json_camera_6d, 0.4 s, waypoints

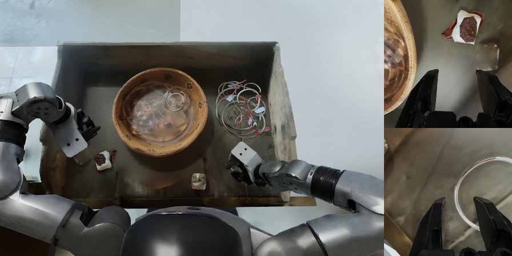R 133 125 644, -39 12 91, 69 -62 37, 29. L -272 19 559, 7 43 90, -86 49 -17, 38. Camera 665, 0 -32 -95
{"right": {"position": [0.133, 0.125, 0.644], "rotation": [-0.611, -0.776, -0.157, 0.691, -0.620, 0.373], "gripper": 0.029}, "left": {"position": [-0.272, 0.019, 0.559], "rotation": [0.511, 0.759, -0.403, -0.857, 0.489, -0.165], "gripper": 0.038}}

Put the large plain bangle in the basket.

{"right": {"position": [0.133, 0.125, 0.644], "rotation": [-0.616, -0.773, -0.155, 0.688, -0.623, 0.373], "gripper": 0.025}, "left": {"position": [-0.272, 0.019, 0.559], "rotation": [0.511, 0.759, -0.403, -0.857, 0.489, -0.166], "gripper": 0.039}}
